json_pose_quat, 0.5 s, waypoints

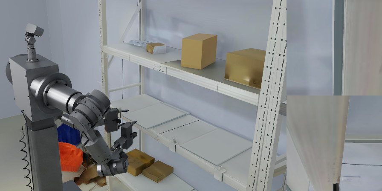R 649 -42 -40, 88 48 0, 1 0 -100, 96. L 652 69 9, 99 -14 0, 0 0 -100, 96. Base. Camera -504 -1735 961, 55 76 -34, 81 -59 0
{"right": {"position": [0.649, -0.042, -0.040], "rotation": [0.608, -0.609, 0.358, -0.363], "gripper": 0.096}, "left": {"position": [0.652, 0.069, 0.009], "rotation": [0.464, -0.465, 0.533, -0.532], "gripper": 0.096}, "base": [0.000, 0.000, 0.000]}

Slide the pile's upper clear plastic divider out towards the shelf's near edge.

{"right": {"position": [0.643, -0.043, -0.039], "rotation": [0.606, -0.610, 0.359, -0.363]}, "left": {"position": [0.652, 0.069, 0.010], "rotation": [0.464, -0.466, 0.532, -0.534]}}
